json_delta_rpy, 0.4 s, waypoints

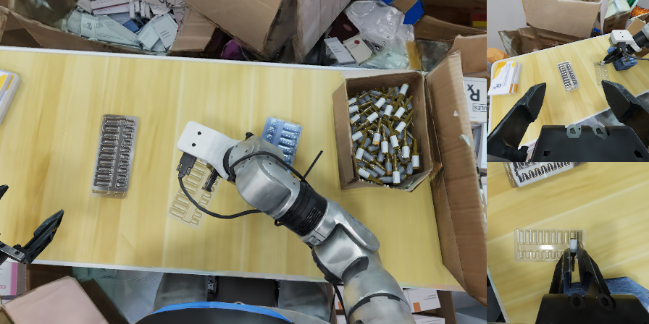R 268 58 48, 17 45 -88, 93 -37 -1, 8. L 166 281 207, 75 -32 -58, -37 -93 4, 81. Camera 113 -3 753, 22 1 -98, 4 -100 0

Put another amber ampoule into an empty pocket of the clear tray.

{"right": {"position": {"x": 2.2, "y": 6.2, "z": -5.5}, "rotation": {"roll": 0.1, "pitch": 0.0, "yaw": 0.1}, "grip": 0.03}, "left": {"position": {"x": -0.2, "y": 0.0, "z": -0.1}, "rotation": {"roll": 0.0, "pitch": -0.1, "yaw": 0.0}, "grip": 1.00}}
